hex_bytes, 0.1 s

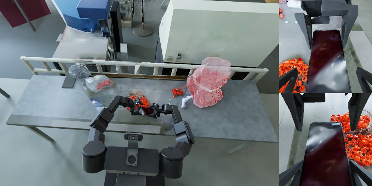R 100 1249 625, -83 54 12, 16 2 99, 79. L 27 1228 637, 83 55 -13, -16 0 -99, 99. Camera 1316, 1 84 55, 100 -1 0

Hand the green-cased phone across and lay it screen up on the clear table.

8048058077F880680551C800804830800800800019
